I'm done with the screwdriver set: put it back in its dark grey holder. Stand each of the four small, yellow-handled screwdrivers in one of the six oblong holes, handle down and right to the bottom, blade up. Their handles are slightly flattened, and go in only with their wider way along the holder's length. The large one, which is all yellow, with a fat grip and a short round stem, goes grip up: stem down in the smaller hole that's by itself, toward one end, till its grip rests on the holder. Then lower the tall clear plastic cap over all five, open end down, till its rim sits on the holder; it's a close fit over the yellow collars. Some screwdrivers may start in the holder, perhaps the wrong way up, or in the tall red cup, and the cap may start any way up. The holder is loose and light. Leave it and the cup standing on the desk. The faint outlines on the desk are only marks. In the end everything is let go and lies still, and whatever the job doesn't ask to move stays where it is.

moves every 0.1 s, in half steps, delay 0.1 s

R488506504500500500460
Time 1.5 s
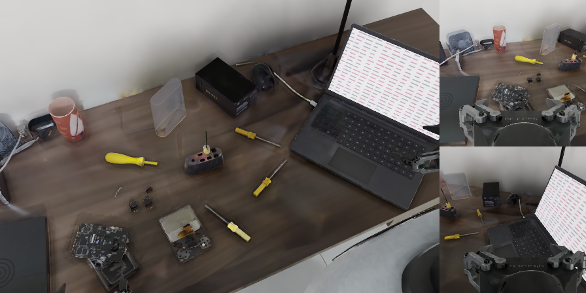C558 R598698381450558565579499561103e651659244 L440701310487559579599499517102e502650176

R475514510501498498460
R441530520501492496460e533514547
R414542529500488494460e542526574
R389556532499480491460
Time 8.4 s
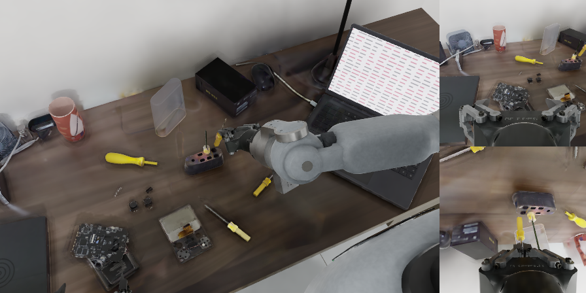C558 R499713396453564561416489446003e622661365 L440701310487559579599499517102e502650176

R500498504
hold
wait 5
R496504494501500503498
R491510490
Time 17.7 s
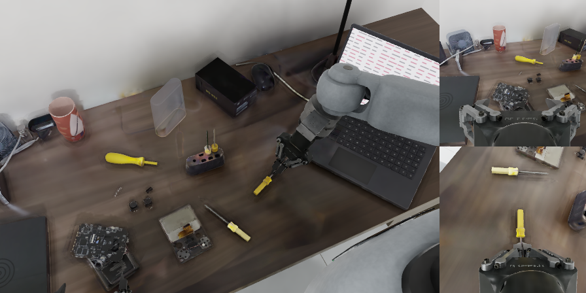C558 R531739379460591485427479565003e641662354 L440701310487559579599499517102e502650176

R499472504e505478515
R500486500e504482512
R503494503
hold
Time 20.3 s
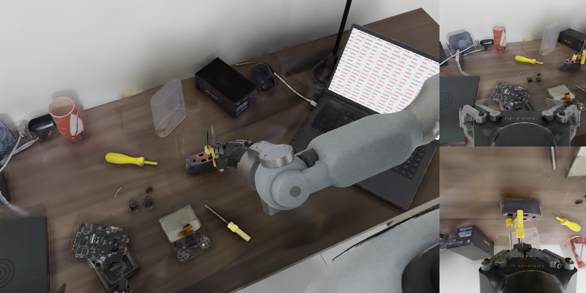C558 R495714388457564564414492450003e609656371 L440701310487559579599499517102e502650176

R460494510522494487498e445512492
R478510507508498495498
R496514505
R497504501
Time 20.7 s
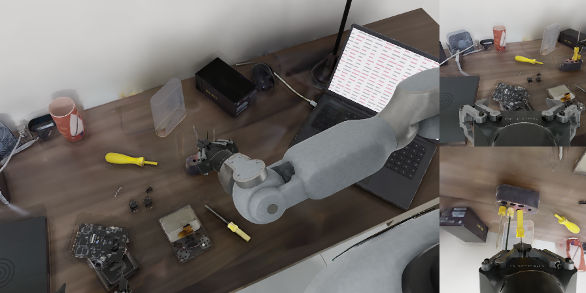C558 R487712389459556572417510445003e597657371 L440701310487559579599499517102e502650176

hold
hold
hold
hold
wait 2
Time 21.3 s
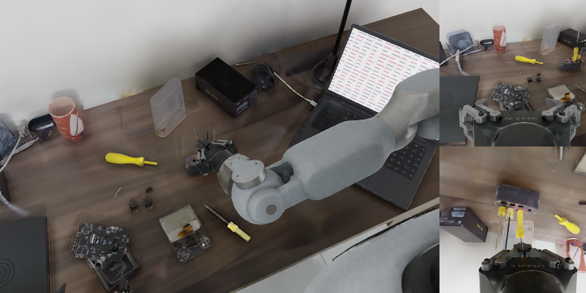C558 R486713389459556572417511445003e597657370 L440701310487559579599499517102e502650176

hold
R499508502498500499498
R499514504496502499498
R501516503
R499510502
R500508500
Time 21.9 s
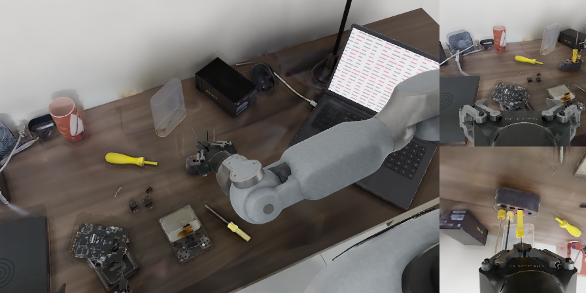C558 R486715390460557572417511445003e597657370 L440701310487559579599499517102e502650176

R500506500e507512492
R498506499e508514490
R500506500
R501504503
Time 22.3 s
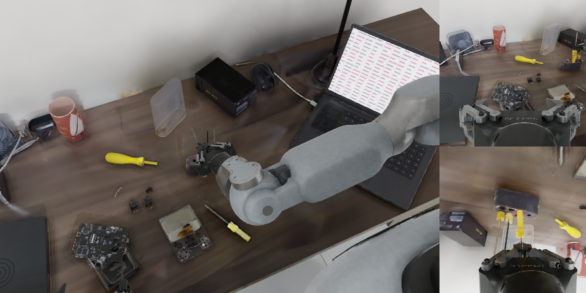C558 R486716390460557572417511445003e597659369 L440701310487559579599499517102e502650176

R499504502
R499504502
R497504501
R497502501499500502498e507512492
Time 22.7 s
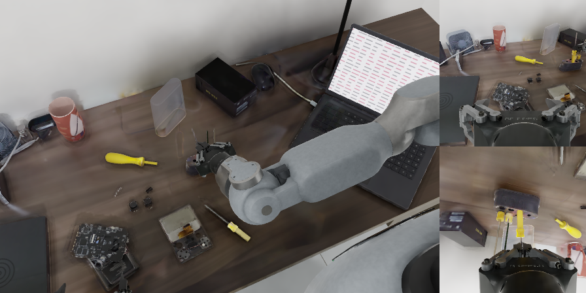C558 R486716390460557572417511445003e597660368 L440701310487559579599499517102e502650176

R497500501500500504498e513516490
R506500500505500510498
R510500497509500516498
R516506491509500516498
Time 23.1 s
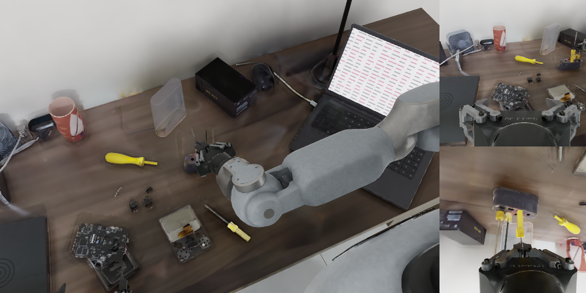C558 R485716390457553573417507445003e599662367 L440701310487559579599499517102e502650176

R514508491508500514498
R511508494503500508498e522522483
R506508496e514516486
R506508496
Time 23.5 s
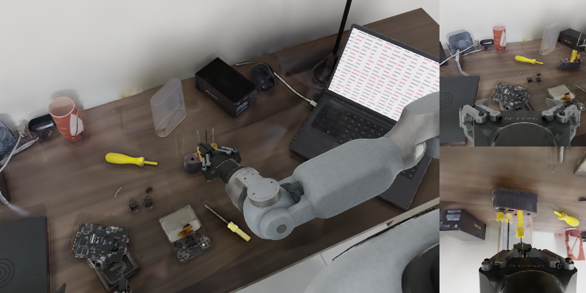C558 R487716389452545576416503445003e603665365 L440701310487559579599499517102e502650176

R505508498
R505508498
R505508498
R505508498
R503508497
R503506497
R503506497
R503506499
R503506499
R503506499
R503506499
R503506499
R503504497503494503498
R502502494505488510498
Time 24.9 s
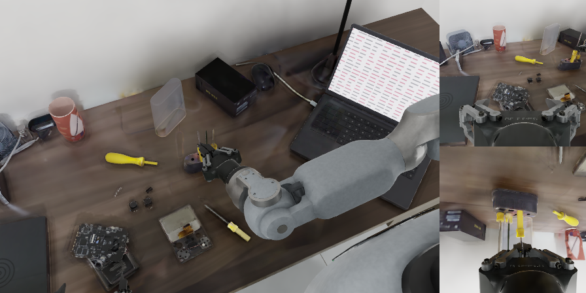C558 R487716389451544575417502445003e605666364 L440701310487559579599499517102e502650176

R507504494503492508498
R508504495
R507504498499506497498e502520484
R507504503499512497498e492528476
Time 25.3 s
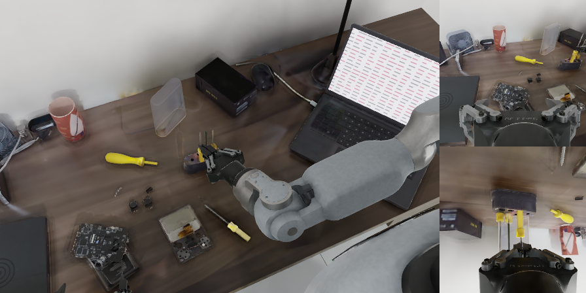C558 R487716388446541574419500441003e608665364 L440701310487559579599499517102e502650176

R502506505500514500498
R498506506500514500498
R497506501500510500498
R496498499e499524476
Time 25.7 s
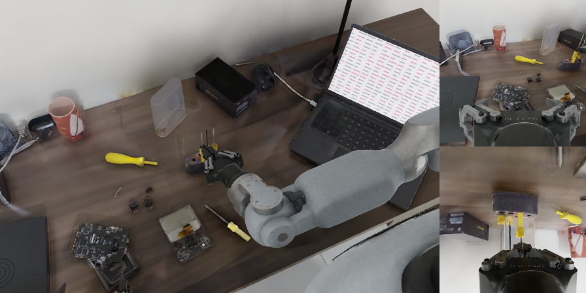C558 R488717389454542578414500449003e606670360 L440701310487559579599499517102e502650176

R495490502501494503498e520516482
R497496503499490502498
R501490509502494501498
R498488506
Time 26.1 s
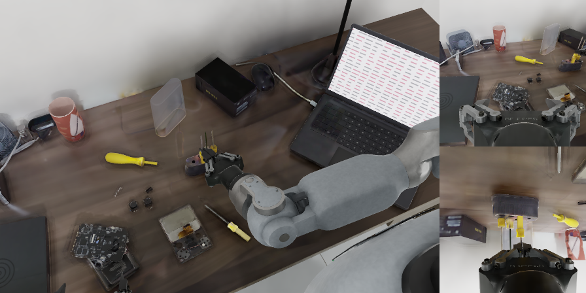C558 R488718388452543576416500446003e608672358 L440701310487559579599499517102e502650176

R496488505
R496490505
R496488505
R497490503
R499494502
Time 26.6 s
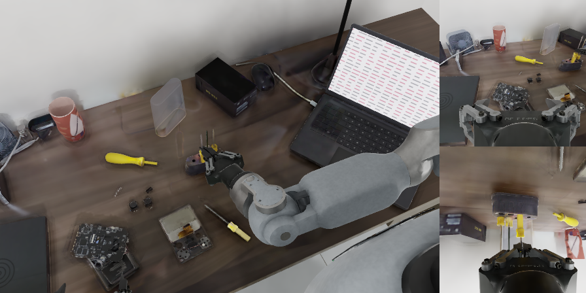C558 R488717388451542576416501446003e608672358 L440701310487559579599499517102e502650176

hold
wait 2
R500504500
R502508501
R502518501
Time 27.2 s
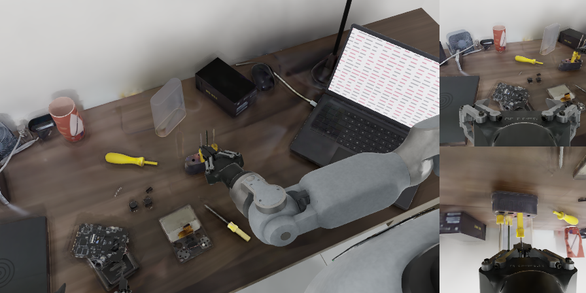C558 R488717389451542576416500446003e608672358 L440701310487559579599499517102e502650176

R501526498e507518481
R501530498e507522477
R501532496
R501526498
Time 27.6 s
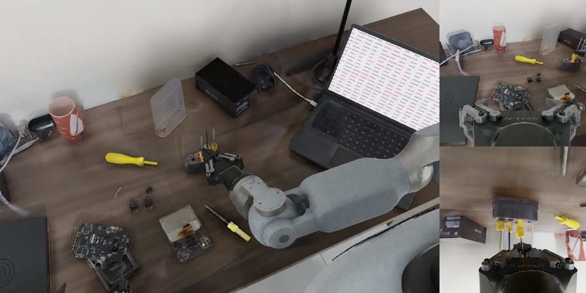C558 R488721389451541576416500446003e609674355 L440701310487559579599499517102e502650176

R499522497
R500516496
R500512496e506512485
R498508495500498500514e506512485
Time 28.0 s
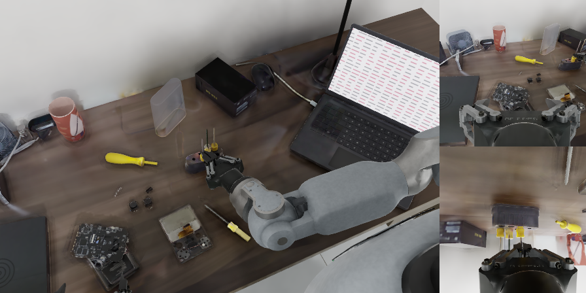C558 R488724389451541577416500446003e609675354 L440701310487559579599499517102e502650176

R500508496497500501509
R501504498498500499507
hold
R501504498
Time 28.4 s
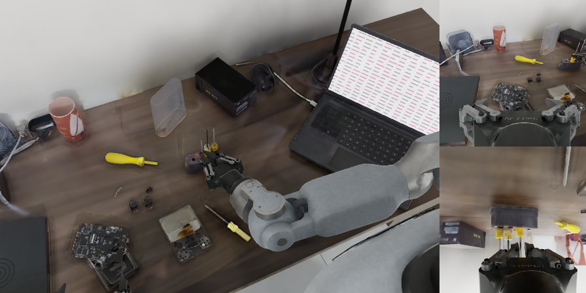C558 R488724389450541576416500445011e610677353 L440701310487559579599499517102e502650176

hold
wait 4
R505496491 L510506508497504503460
R511492483 L521510517494510504460
R530474473 L547518538485528511460e403478496
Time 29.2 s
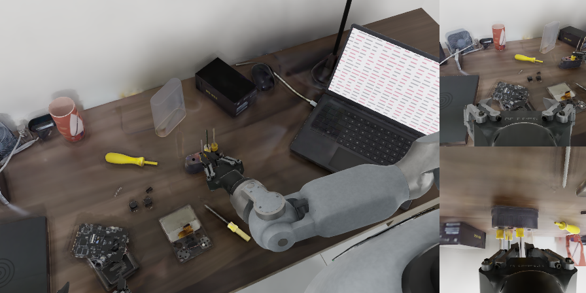C558 R489724388451542576416500446011e611676353 L441702311488561579599501515083e498649176

R547458469 L562528550476542518460e347468507
R569434488e579490490 L575532555473558526460
R583420509e598478491 L575532555473568530467
R601422528 L573532554477578532482e282432597
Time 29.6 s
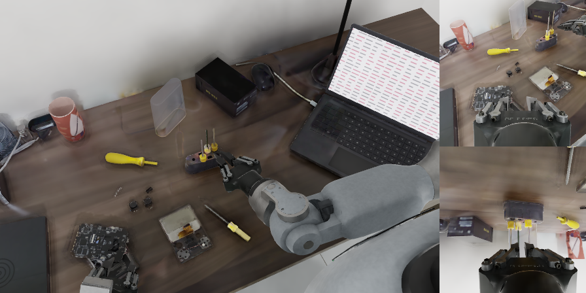C558 R500715385451542576416501445011e622674352 L454707321502572569597516481028e469643181

R604430532 L568534552481580533493e288410630
R608462536 L556536543485578533500
R608486538e615438474 L551532539488574530500
R595508533e594450468 L542530536487566527500
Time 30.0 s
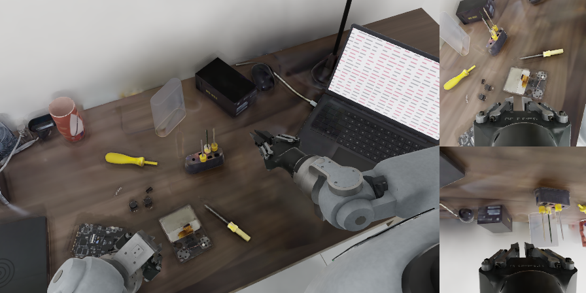C558 R518705390450542576416500445011e642665352 L467713330518581555570529435016e432629203

R578514526 L530532527485566528500e492614581
R549510517 L552530544483574521500e512672601
R532506510 L560528556481584522500e512660646
R513500505 L555528558476586517500e512628679
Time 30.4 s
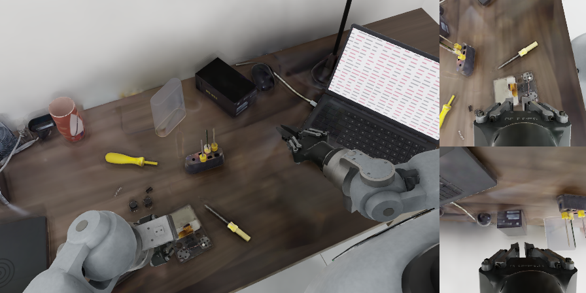C558 R534708396451542576416500445011e657656347 L475718334526588539533530411016e424636222

R504498501 L548524553475578510500e514582684
L535526548475564503500
L537526542473560498500
L539528543472554494500e502448670
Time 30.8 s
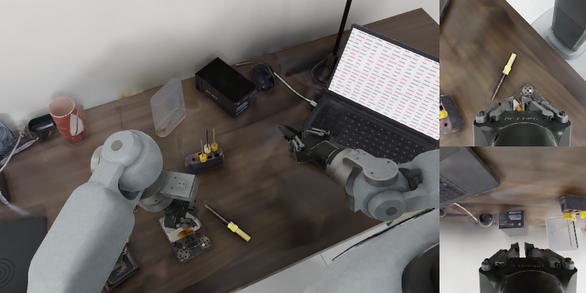C558 R535708396451542576416500445011e658654347 L489723345534594501470512405016e429655261

L534530545473552492500
L528538539479540494500
L528542532483528495500e541466610
L517538511490514498500e523474563
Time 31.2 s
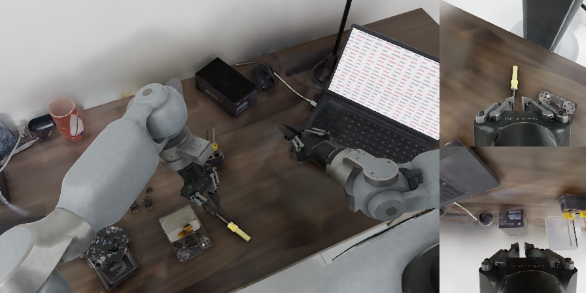C558 R535708396450542576416500445011e658654347 L499729352536590474439501421016e432647290

L503532503
L497518497
L499508497e499494504
L500502500
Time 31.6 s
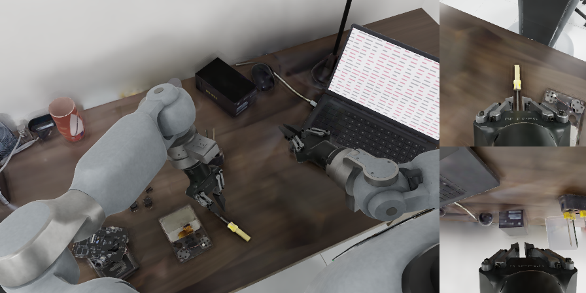C558 R535708396450542576416500445011e658654347 L501734353535589470436499423016e435645297

hold
hold
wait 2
L501508498
L504516495
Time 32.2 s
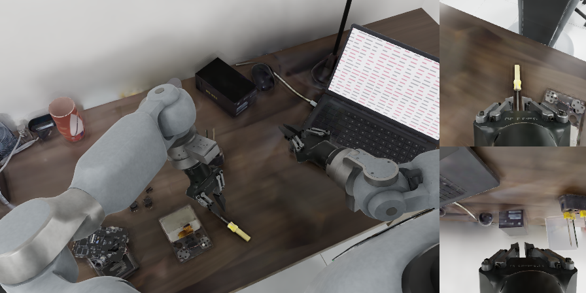C558 R535708396450542576416500445011e658654347 L501734353535589470436499423016e435644298

L509528488498500499493
L515536484498500499493e499480514
L512532485500500500495e497472518
L504522491
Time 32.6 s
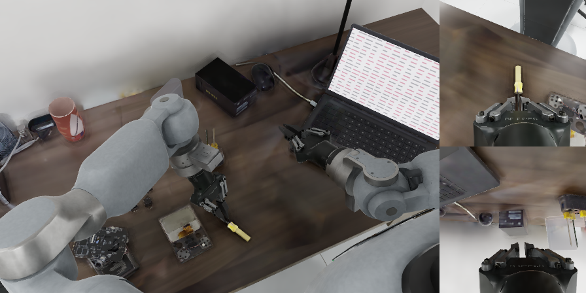C558 R535708396450542576416500445011e658654347 L503740351536589470437500423010e435643298

L504514495
L506508496
L503506497498500499491e501482513
L503504497498500499491e499480513
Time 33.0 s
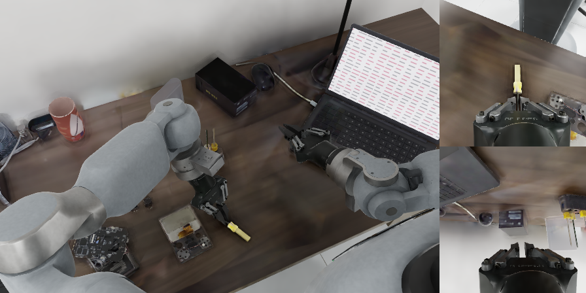C558 R535708396450542576416500445011e658654347 L503742350536589471437500423006e435641299

L497504497
L496504499
L499504497
L499504497
L498492499
L498482499
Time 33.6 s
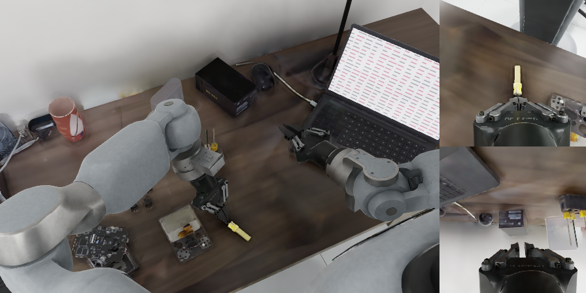C558 R535708396450542576416500445011e658654347 L504742350536588470437500423002e434639301

L500466500
L506452502e488456508
L507458503e489452511
L502472501
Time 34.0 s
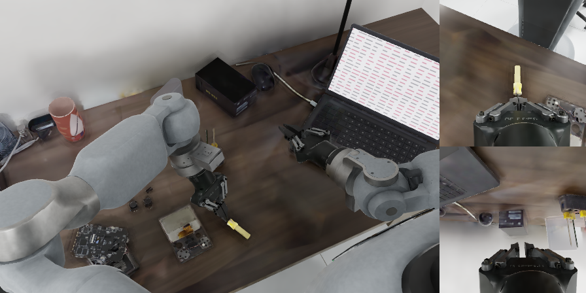C558 R535708396450542576416500445011e658654347 L503736350536588470437499422002e433635301

L503488497
L504492500
L504494500
L504494500
L504494501
L504494501
L504496501
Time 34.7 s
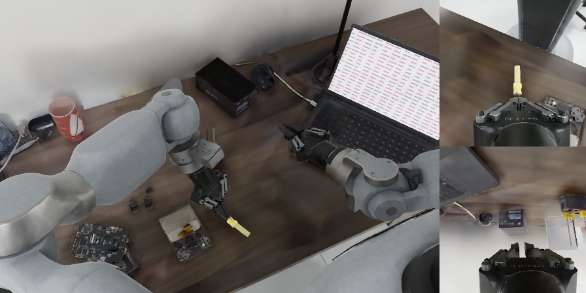C558 R535708396450542576416500445011e658654347 L503734350535589470437499423002e432632302

L504498500
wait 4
L500488506504500501498
L500476511507500503498
L497472529523504507498
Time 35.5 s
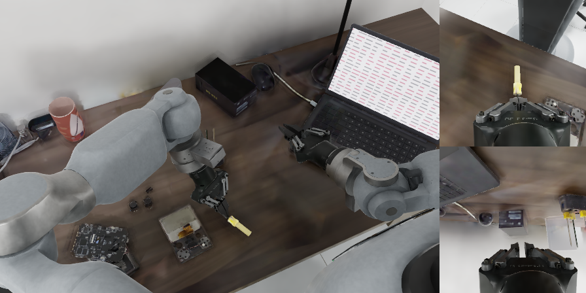C558 R535708396450542576416500445011e658654347 L503732350535589471437500423002e432631301

L499472542537506510498e478460481
L503472542547508512498e473464470
L501476535552512516498
L505478526551512518498
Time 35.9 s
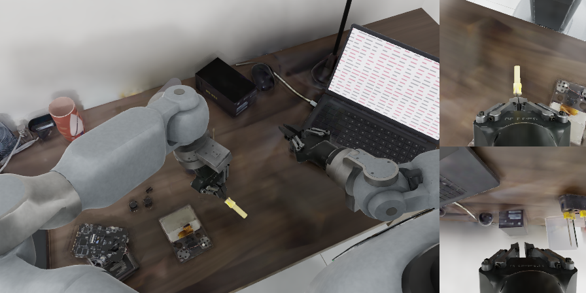C558 R535708396450542576416500445011e658654347 L501727361526597497434516427002e427625297

L510478525548512519498
L508480523548512521498
L509480521547512523498e495516485
L507482520546510524498e502522494
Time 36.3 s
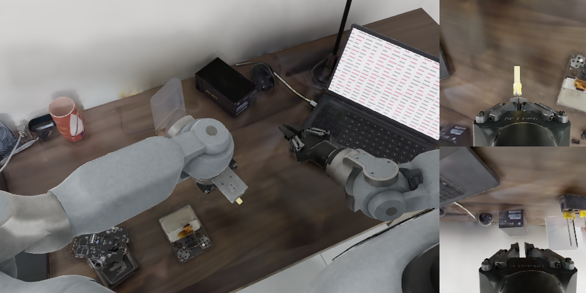C558 R535708396450542576416500445011e658654347 L500723369511594532425529441002e425623293

L511486517544508524498
L508488518543508527498
L508488518540506529498
L507488520540506530498e531554529
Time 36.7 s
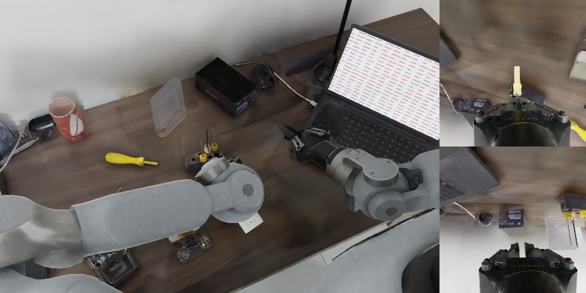C558 R535708396450542576416500445011e658654347 L500718376495578563416531455002e427628295

L504490523539504532498e535570520
L499492525535500531498
L495490535535498531498
L492490538530498529498e538564508
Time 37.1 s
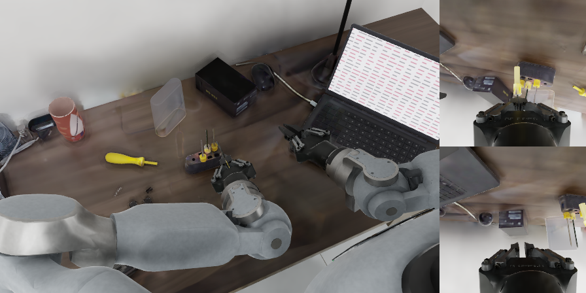C558 R535708396450542576416500445011e658654347 L501713382482553583409523465002e434638301

L492494538525498525498e527572485
L483504528514496514498
L482514519504498506498
L487510510e498524478
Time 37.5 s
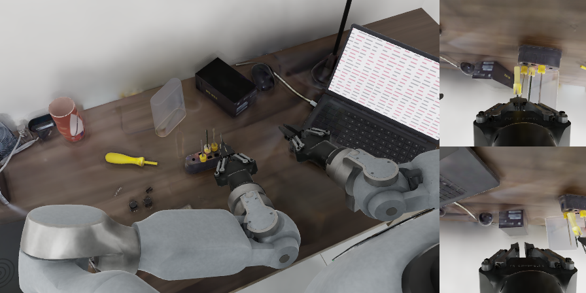C558 R535708396450542576416500445011e658654347 L500711388475538589407515468002e440647302

L493506502e498524478
L496504499
hold
hold
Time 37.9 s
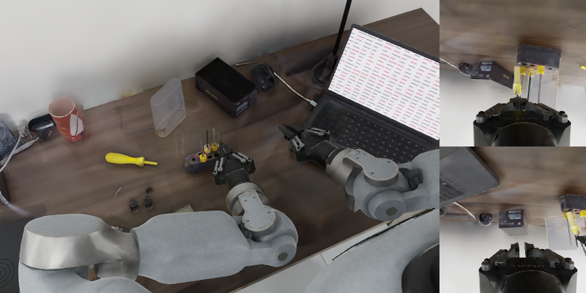C558 R535708396450542576416500445011e658654347 L499712389475537589407515467002e439650299

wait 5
L491502501502500501498
L484506502503500503498
L481510504e493528463
L485510505e493536452
L489510502
